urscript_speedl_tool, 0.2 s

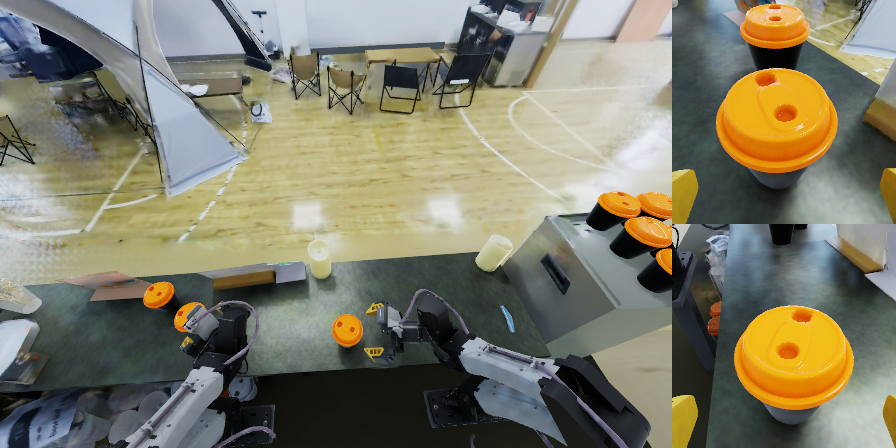R 79 747 245, -94 33 12, 12 -1 99, 94. L -396 753 270, -77 38 51, 53 -4 84, 94. Camera 850, -1 76 65, 100 2 0

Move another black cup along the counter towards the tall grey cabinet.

speedl(in_tool([-0.027, -0.004, 0.032, -0.01, -0.02, 0.00]), a=5) # right
rq_move(1) # right
speedl(in_tool([-0.024, -0.003, 0.041, -0.01, -0.01, 0.03]), a=5) # left
rq_move(0) # left
